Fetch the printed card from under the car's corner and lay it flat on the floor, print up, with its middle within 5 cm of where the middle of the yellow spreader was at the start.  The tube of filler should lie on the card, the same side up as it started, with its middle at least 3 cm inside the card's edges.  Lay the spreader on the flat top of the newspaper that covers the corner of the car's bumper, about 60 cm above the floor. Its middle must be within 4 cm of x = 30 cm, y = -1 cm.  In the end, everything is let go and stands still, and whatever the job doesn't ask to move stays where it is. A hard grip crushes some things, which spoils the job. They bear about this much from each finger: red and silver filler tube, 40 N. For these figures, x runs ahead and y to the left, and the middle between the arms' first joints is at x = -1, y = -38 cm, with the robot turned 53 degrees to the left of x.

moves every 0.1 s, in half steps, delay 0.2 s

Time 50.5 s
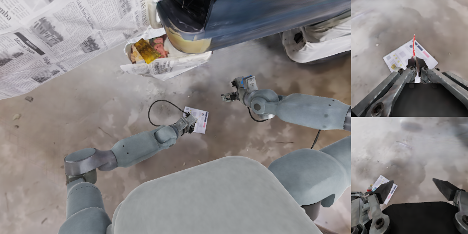C576 R570753348483587546594500534102e642630276 L532788320552574542562500422006e423686253

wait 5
L502512501
L502524501
L503530500
L501532498
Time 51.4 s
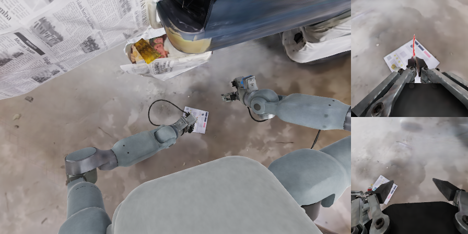C576 R570753348483587546594500534102e642630276 L532789321552574542562501422006e424686253

L500532500
L500522500
L500516497
L502514497
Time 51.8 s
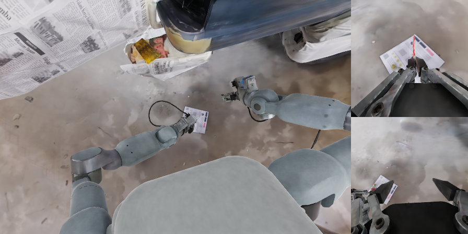C576 R570753348483587546594500534102e642630276 L532795322552574542562501422006e427688253

L502510497497500500527
L502506497497500500527
L501500498500500500520
L500500500500500500506
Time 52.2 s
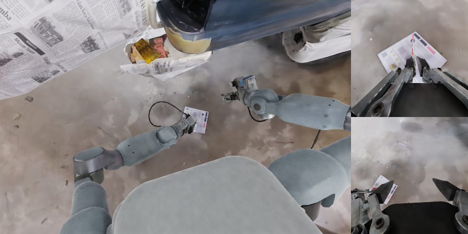C576 R570753348483587546594500534102e642630276 L532797321552575541562500422027e429689253

hold
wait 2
L495472494
L490444490
L478424493
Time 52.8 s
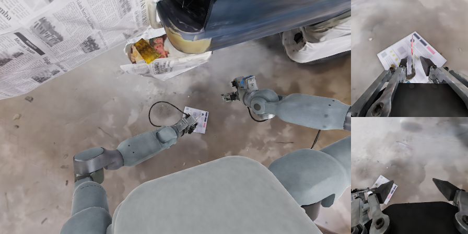C576 R570753348483587546594500534102e642630276 L532797321552575541562500422032e427688253

L470418490
L447418484501500498512
L431416482501500498512
L422418480501500498516
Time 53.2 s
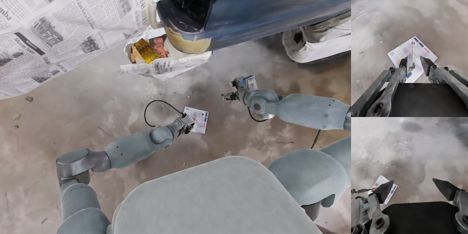C576 R570753348483587546594500534102e642630276 L525783318552575541562500422034e416682251

L423416482501500498511e416444455
L424416477501500498515
L425416480501500498510
L457448487501502498506
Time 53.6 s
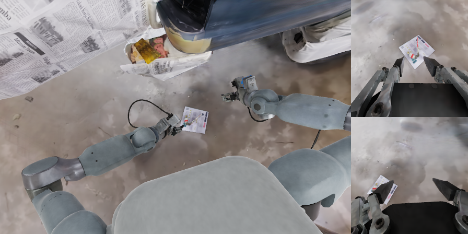C576 R570753348483587546594500534102e642630276 L506766314551575542563500422054e398671243

L491478498
L506494499
hold
hold
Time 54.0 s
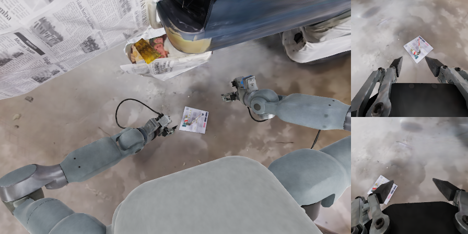C576 R570753348483587546594500534102e642630276 L501760312552575542562500422059e391665238

hold
hold
hold
hold
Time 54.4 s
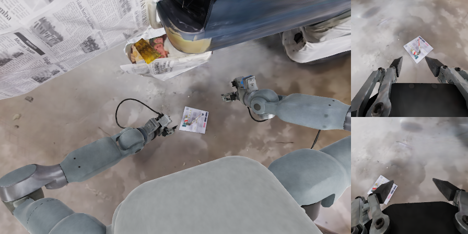C576 R570753348483587546594500534102e642630276 L501760312552575542562500422059e391665238

hold
hold
hold
hold
